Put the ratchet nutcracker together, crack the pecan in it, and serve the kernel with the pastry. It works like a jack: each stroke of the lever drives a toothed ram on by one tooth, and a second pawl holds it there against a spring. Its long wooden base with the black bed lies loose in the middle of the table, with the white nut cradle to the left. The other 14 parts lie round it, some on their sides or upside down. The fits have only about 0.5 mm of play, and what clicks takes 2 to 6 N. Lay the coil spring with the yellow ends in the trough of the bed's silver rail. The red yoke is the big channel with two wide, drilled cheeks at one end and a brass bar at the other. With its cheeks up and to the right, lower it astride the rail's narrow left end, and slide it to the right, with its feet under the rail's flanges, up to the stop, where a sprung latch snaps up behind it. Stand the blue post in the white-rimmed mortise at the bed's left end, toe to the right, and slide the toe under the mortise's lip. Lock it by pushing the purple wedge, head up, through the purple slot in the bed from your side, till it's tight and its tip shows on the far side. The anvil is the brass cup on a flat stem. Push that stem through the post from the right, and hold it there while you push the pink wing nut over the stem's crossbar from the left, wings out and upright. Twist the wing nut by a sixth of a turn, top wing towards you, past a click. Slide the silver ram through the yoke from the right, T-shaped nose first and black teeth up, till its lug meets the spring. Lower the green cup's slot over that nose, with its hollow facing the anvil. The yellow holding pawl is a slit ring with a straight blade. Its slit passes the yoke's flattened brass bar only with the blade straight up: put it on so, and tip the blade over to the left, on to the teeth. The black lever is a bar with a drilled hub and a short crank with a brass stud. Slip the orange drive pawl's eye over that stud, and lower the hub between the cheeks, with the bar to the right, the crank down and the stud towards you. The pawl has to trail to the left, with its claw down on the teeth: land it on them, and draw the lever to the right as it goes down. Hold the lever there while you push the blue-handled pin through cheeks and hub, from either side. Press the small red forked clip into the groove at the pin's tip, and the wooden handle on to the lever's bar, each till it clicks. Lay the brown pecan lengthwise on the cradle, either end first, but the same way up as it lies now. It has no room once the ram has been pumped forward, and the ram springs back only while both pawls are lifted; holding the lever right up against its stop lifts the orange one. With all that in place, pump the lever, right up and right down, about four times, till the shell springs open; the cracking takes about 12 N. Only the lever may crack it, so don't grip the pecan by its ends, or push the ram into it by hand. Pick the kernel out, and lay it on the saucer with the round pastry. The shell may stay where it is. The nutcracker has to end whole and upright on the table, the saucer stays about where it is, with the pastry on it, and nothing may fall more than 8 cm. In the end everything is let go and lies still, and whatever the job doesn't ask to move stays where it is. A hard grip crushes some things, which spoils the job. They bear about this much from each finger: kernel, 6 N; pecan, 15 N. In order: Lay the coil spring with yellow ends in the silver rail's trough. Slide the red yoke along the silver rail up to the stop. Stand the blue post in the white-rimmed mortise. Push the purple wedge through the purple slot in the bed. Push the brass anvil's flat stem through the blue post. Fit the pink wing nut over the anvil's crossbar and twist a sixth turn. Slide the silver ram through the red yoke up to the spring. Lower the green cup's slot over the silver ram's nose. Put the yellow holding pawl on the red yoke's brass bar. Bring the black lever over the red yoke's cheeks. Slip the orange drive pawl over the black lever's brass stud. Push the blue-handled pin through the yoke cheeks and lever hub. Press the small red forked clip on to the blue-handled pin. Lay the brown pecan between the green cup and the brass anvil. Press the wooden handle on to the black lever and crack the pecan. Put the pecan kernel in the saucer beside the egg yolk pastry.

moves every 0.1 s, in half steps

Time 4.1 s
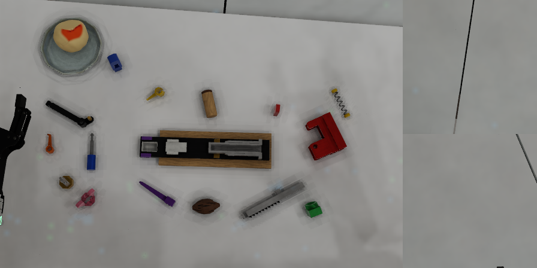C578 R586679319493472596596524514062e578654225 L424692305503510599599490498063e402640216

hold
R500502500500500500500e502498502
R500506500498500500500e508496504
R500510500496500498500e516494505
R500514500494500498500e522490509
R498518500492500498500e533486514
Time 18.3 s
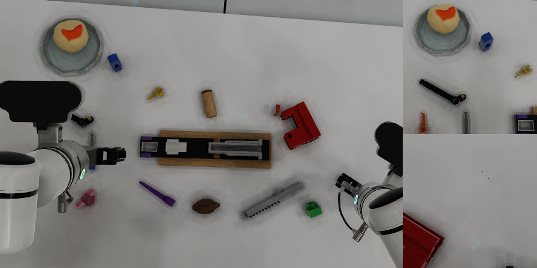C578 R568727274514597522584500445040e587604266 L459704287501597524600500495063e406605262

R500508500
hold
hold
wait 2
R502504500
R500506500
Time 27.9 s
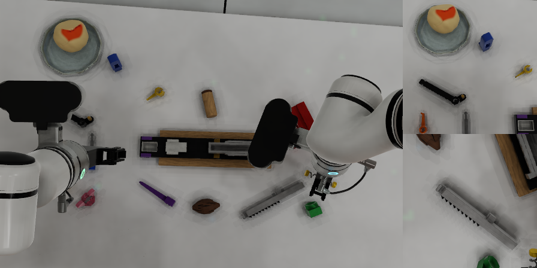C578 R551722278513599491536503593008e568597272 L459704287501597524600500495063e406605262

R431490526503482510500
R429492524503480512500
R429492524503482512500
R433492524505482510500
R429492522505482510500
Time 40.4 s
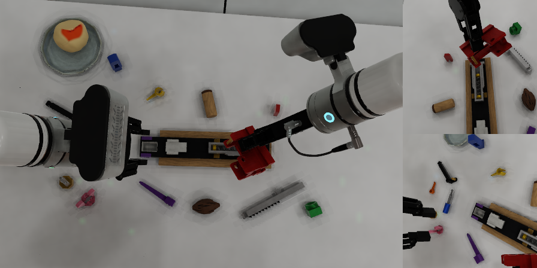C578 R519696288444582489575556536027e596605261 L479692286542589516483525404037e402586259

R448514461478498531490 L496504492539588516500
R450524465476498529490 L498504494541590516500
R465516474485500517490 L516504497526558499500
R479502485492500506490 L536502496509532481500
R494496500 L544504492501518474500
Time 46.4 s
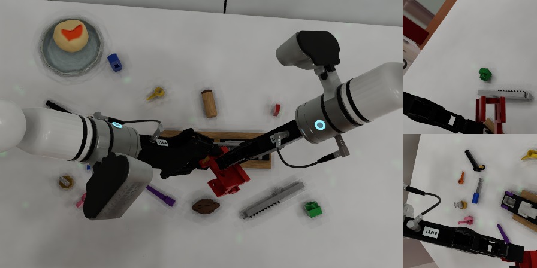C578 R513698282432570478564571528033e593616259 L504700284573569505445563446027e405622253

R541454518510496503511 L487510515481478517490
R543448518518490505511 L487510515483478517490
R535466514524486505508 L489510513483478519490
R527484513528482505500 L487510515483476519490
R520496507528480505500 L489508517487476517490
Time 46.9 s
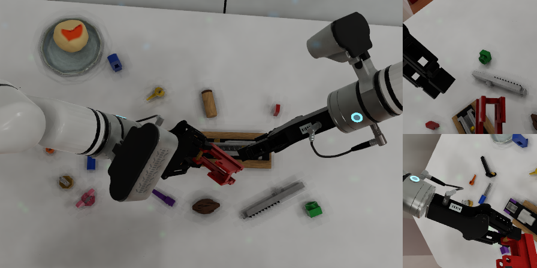C578 R520689285431570482555566550043e600612256 L501704286559580506452541422027e409613261

R519498509530482504500 L489508515487476517490
R519500509530482504500 L489508515487476517490
R521500511528482505500 L489508517487474517490
R521500511528482505500 L489510515489474519490
R518500507528480505500 L491510513489474519490
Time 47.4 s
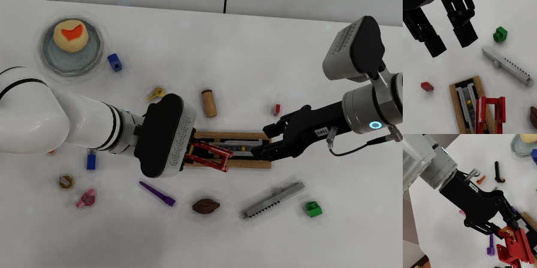C578 R524688287431571489540551576043e605613252 L497708288544590507471521407027e415606268

R519502509528482505500 L493508512491474517490
R519502509530482502500 L491510511491472517490
R519508509530482502500 L489512511493474516490
R519510509528480503500 L491514511493472516490
R518516507528482503500 L492524508495482512490
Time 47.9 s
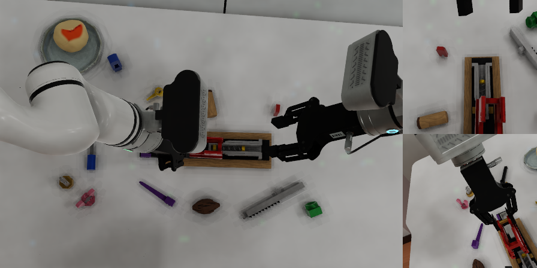C578 R528690289430571495523529593043e607616247 L494711291529596508495509401027e423602273

R516520505528482503500 L496532504498492508490
R516542505528482501500 L498522500
R515556509528482501500 L502508498
R510568503518488501500
R504572502510494501500
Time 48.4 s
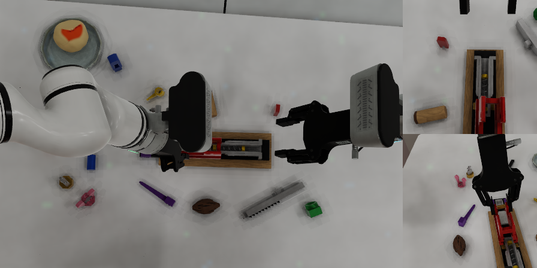C578 R532702291430571500507506600043e606624244 L493715291526596508498508400027e426605274

R500568500506496502500
R498542498
R496534498502498502500
R498534500504496500500
R500534498502498500500
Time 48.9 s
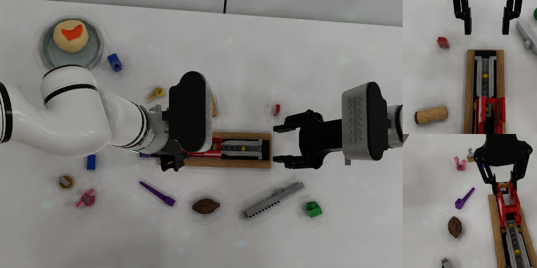C578 R533714291430571501504503600043e601631243 L493715291526596508498509400027e426604274

R498524500
R498520502502500500500
R496516502
R498516502502500500500
R500516502502498500500
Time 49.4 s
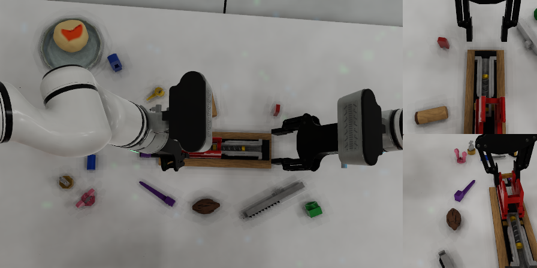C578 R533719291430571502503501600043e598633244 L493715291526596508498509400027e426604274

R500514502
R498512502502500502500
R496506500
hold
hold
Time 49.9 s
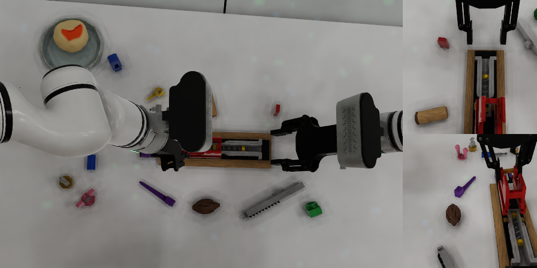C578 R533721291430571502503500600043e596635244 L493715291526596508498509400027e426604274

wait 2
R490508501
R484516501
R482518501
R486512503
R488508501
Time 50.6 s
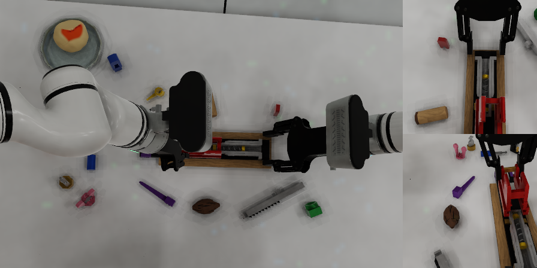C578 R529724291429571502503500600043e593637245 L493715291526596508498509400027e426604274

R490510501
R490510501
R488510503
R492506502
R496502502
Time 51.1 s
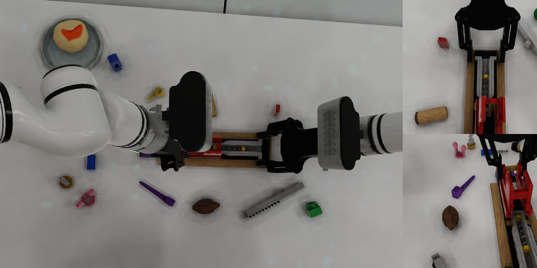C578 R527726291429571502503500600043e590638245 L493715291526596508498509400027e426604274

R500500502
R500500500500498500491
R502500500500498500491
R500500500500500500482
R500500500500500500482
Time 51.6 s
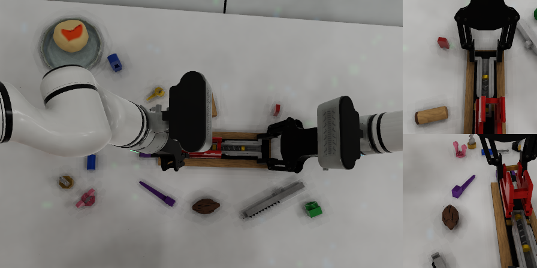C578 R527726291429571502503500600036e590638246 L493715291526596508498509400027e426604274

R500500500500500500482
R502500500500500500491
R502500500500500500491
R500502500500500500491
hold
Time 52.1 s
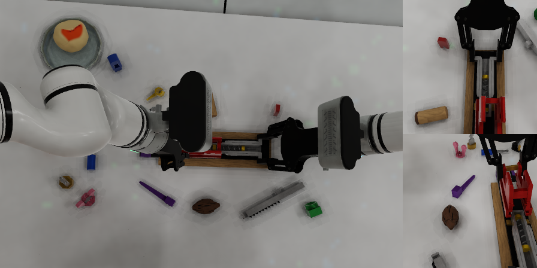C578 R527726291429571502503500600036e590638246 L493715291526596508498509400027e426605274

hold
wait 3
L500504502
L502510502
L502512500
L500510496
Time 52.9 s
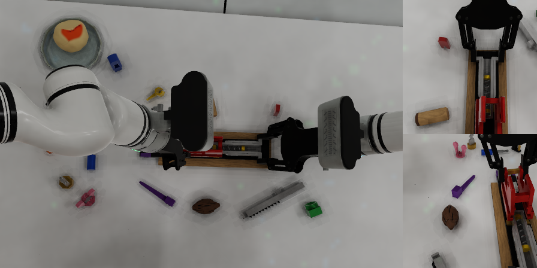C578 R527726291429571502503500600036e590638246 L494716292526596508498509400027e427606274

L498508498
L500508498
L500508498
L500508498
L498504502
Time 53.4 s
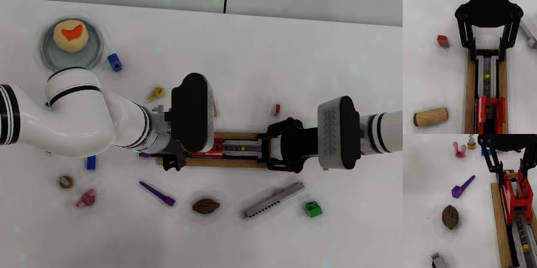C578 R527726291429571502503500600036e590638246 L494718292526596508498509400027e427607273

L498502502
L498502502
L498504502
L498504502496500500490
L498506502494500500490
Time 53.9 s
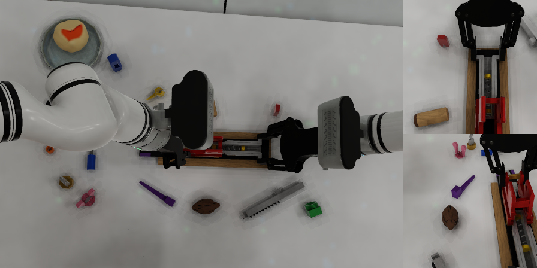C578 R527726291429571502503500600036e590638246 L494719292526596506497507400027e428608273

L498506502492498500490
L498508500492498500490
L498508500490498501490
L498506500490500501490
L498504500
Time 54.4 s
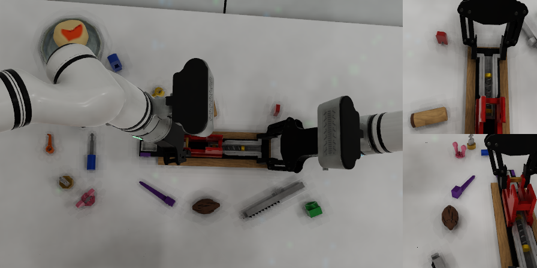C578 R527726291429570502503500600036e590638246 L494720293526597500497500400027e429611273

hold
hold
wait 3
L496502498500498502490
L504502500
L512500499
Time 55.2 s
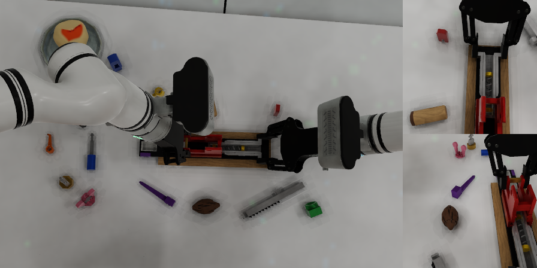C578 R527726291429571502503500600036e590638246 L494720293525597499498500400027e430612273

L514500499
L516500499
L516500499
L516500499
L510500499
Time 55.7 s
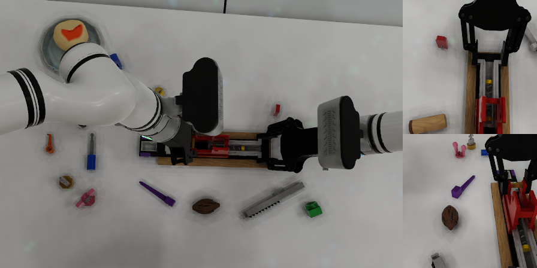C578 R527726291429571502503500600036e590638246 L497720293525597499498500400027e432612274

L506500500
L504500500
L504500500
hold
hold
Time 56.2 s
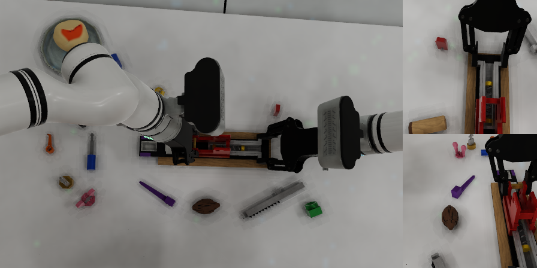C578 R527726291429571502503500600036e590638246 L497720293525597499498500400027e433612274

hold
L514498499
L528498499
L534500498
L532500498
L528500499
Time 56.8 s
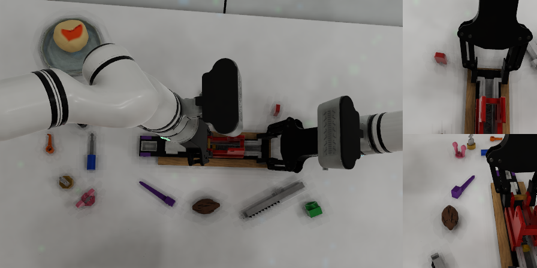C578 R527726292429570502503500600036e590638246 L504720292525597500498500400027e438613274

L524500499
L520500499
L510498499
L510498499
L510500499
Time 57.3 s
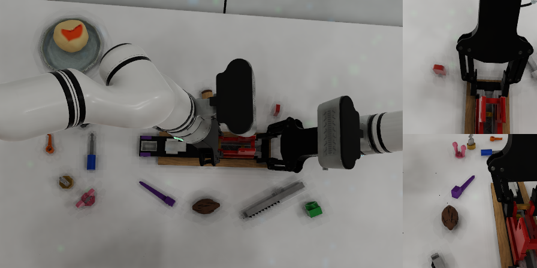C578 R527726292429570502503500600036e590638246 L508720292525597500498500400027e441614274

L514500499
L514500499
L510498499
L508498500
L508498500
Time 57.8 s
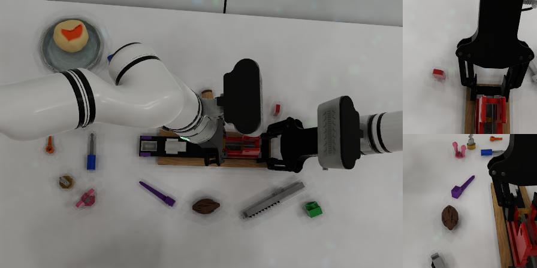C578 R527726292429570502503500600036e590638246 L509720292524597499498500400027e443614274

L508498500
L508498498
L508498498
L508500500
L508500500
L508498500
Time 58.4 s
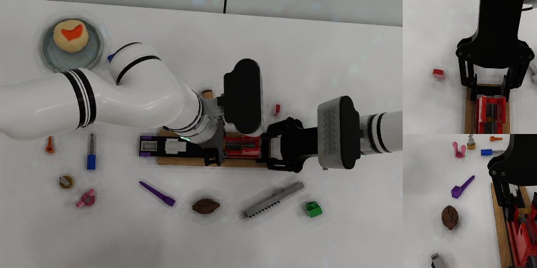C578 R527726292429570502503500600036e590638246 L509720292524597499498500400027e444614274

L508498500
L508498500
L508498500
L508498500
L508498500
L504500500
L500500500500500500490
R502502500500500500514 L502500500500500500514
R502502500500500500506 L502500500500500500514
L500500500500500500511
hold
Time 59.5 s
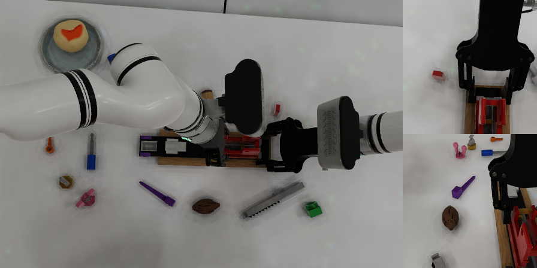C578 R527726291429570502503500600042e590638246 L510721292524597499498500400039e444614274

hold
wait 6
R506496500 L496488498
R512490499 L494476498
R520478499 L475470515502494504491
R524468497 L455470528505488510491
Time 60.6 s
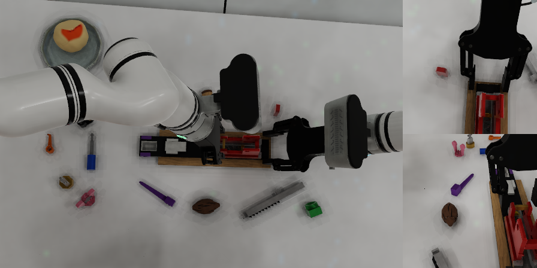C578 R530724292430571502503500600041e592637245 L507716293522597500502500400034e441611275

R516478497 L440482539507484514490
R504490498 L436494543509484516495
R494492498 L448500533507488512500
R494492498 L452498533509486512500
R492492498 L444500535509482514500
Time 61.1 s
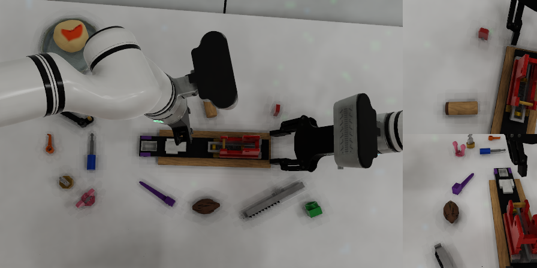C578 R532723292430571502503500600041e594636244 L492715302510599509516507402028e438606276

R492492498 L452500533509488512500
R494494498 L477498517500450500500
R498496500 L494500504493408490500
L498500500493398488500
L498502498493398488500
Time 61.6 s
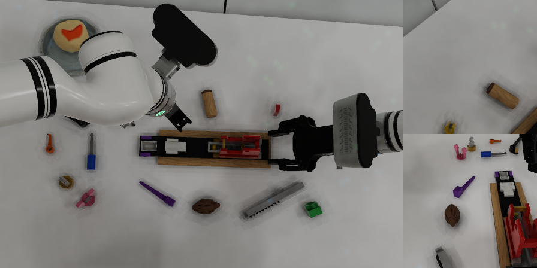C578 R532722291429571502503500600041e594636244 L488714305507599511575502434028e436606276

L500502500495398488500
L498502498493398488500
L500502496493400488500
L498504496493400488500
L474510509500436498500
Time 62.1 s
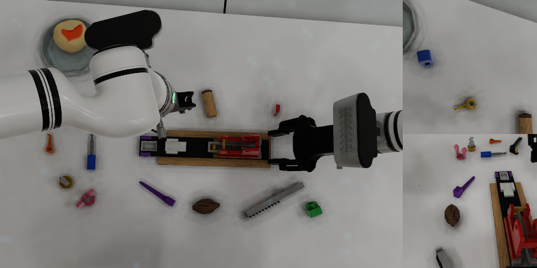C578 R532722291429571502503500600041e594636244 L487714306506599513598491520028e435610275

L449516527507472510500
L457512524507488510500
L465512520504490508500
L463512522506488508500
L457512522507488510500
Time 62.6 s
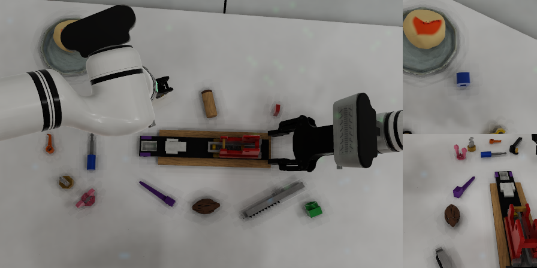C578 R532722291429571502503500600041e594636244 L476717313497598519594497534028e435611274

L477508511502494506500
L482506509502496504500
L480506509504494504500
L479508511504494504500
L482508509502496504500
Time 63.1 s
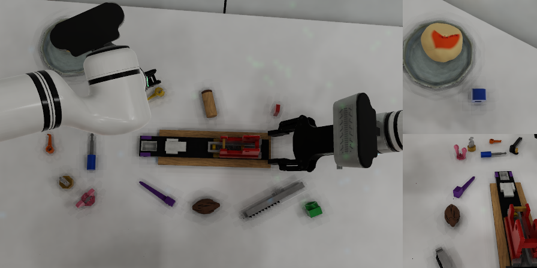C578 R532722291429571502503500600041e594636244 L471718316492597522592499539028e435612274

L486506507502496502500
L488506505502496502500
L488506505
L488504505502496502500
L492504504
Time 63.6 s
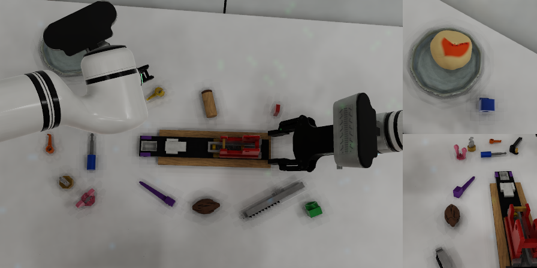C578 R532722291429571502503500600041e594636244 L468719318490597524590499543028e435613274

L496504500
L500504498
hold
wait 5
L487498523
L478498541
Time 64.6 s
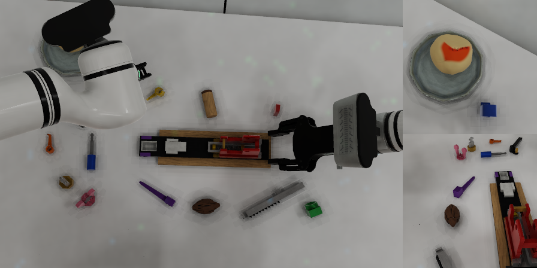C578 R532722291429571502503500600041e594636244 L466719321489597523591500542028e435614274

L476496543
L484498533
L491498524
L497506514
L503512510
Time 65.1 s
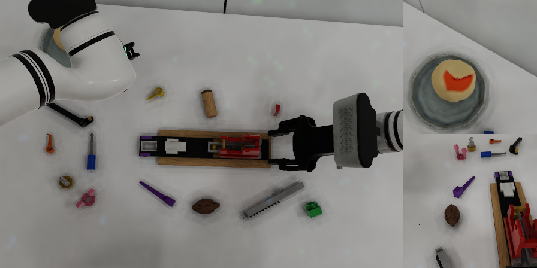C578 R532722291429571502503500600041e594636244 L462720328489597524591500542028e436614274

L502514506
L502514504
L502508502
L502510500
L502512502
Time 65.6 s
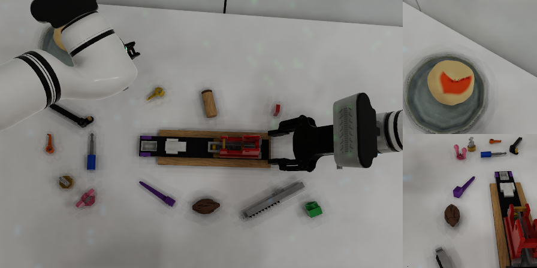C578 R532722291429571502503500600041e594636244 L462723329489597524591500542028e438616273

L500512500
L502504500
hold
L502500500500498500491
L502500500500498500491
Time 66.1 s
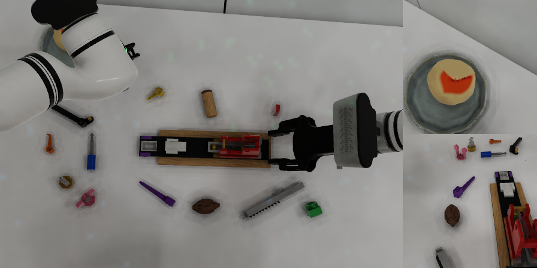C578 R532722291429571502503500600041e594636244 L462724329489597523590500543023e438617273

L502500500500500500484
L500498502500500500486
L500498500500500500487
L500498500500500500492
L500500500500500500492
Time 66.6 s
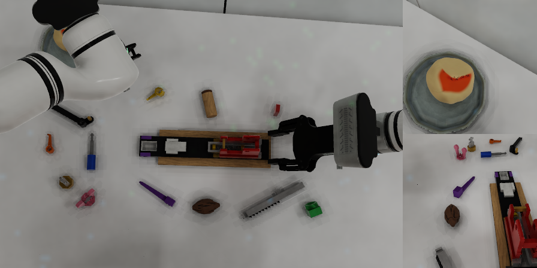C578 R532722291429571502503500600041e594636244 L462724329489597523590500543018e438617273

L498500502502500500492
L500502502
hold
hold
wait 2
R496472504502498498500 L502486496
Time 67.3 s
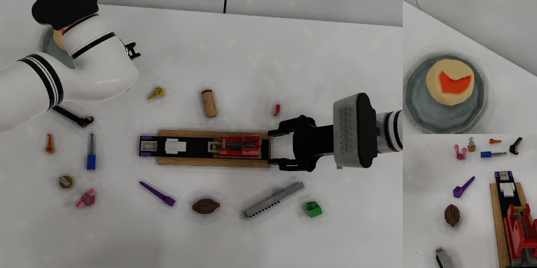C578 R531721291429571502503500600041e595635245 L462723329490597524590499543018e437617273

R492442508504498496500 L502472496
R497432512506498496500 L496462498498500500490
R497446524511494489500 L505468478494508494490
R486450537515492487500 L517478451489516489490
R478454539515492487500 L513486447487514489490
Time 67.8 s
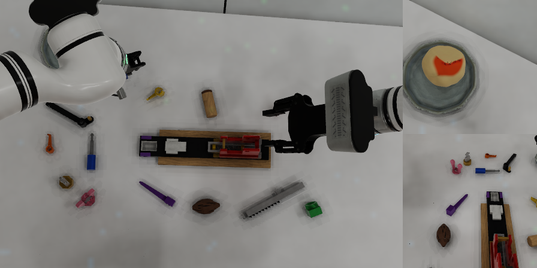C578 R527705297434575505499492600041e600628246 L466717322497598519594496535018e430613273

R476476543517490485500 L509488445489512487490
R471492552519488483500 L517488439489516485490
R468494546515490485500 L513494445489514487490
R464506546517488485500 L505496478498538498490
R463518552519486481500 L500498496504564506490
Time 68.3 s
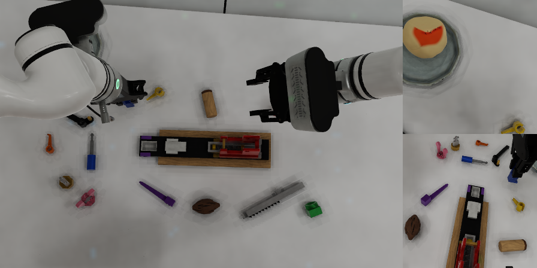C578 R521704310445582511488479597041e594624255 L469715311507599512599492508018e422611270

R464516540515490485500 L500498502504552506490
R469532528510492491500 L498498502502546504490
R481560521508494492500 L498498502504556506490
R479568517506494492500 L500498502504556506490
R480538507504496496500 L500500500504568508490
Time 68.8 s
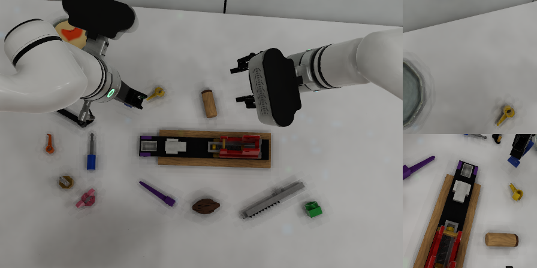C578 R517715317451586516480472594041e582626260 L469715311508599511590498455018e421610270

R486510499 L498500502507582510490
R494500498 L502498502507586510490
L502498502507586510490
L504498500507586510490
L502498498507586510490
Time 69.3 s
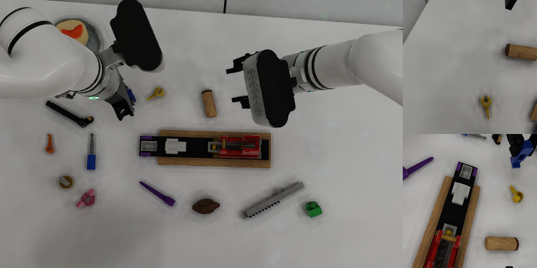C578 R515715317451586516480471594041e580627260 L469715312508599512528510404018e421610270

L512498469498556496490
L523498443491526486490
L515502443489514487490
L512502455493510488490
L512500461493508488490
